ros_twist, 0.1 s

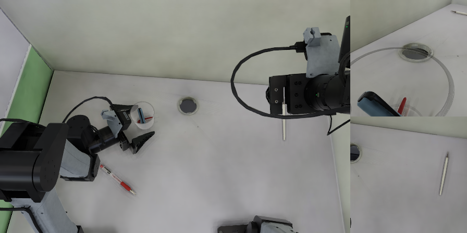R 279 -270 311, 47 0 -88, 2 -100 1, 98. L 340 62 49, 46 -87 -19, -88 -47 3, 98. Camera 63 -19 765, 37 -2 -93, -7 -100 0

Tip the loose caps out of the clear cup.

right_twist: {linear: {x: 0.000, y: 0.000, z: 0.000}, angular: {x: 0.00, y: 0.00, z: 0.00}}
right_gripper: {position: 0.098}
left_twist: {linear: {x: 0.014, y: -0.022, z: -0.015}, angular: {x: 0.00, y: 0.00, z: 0.00}}
left_gripper: {position: 0.098}
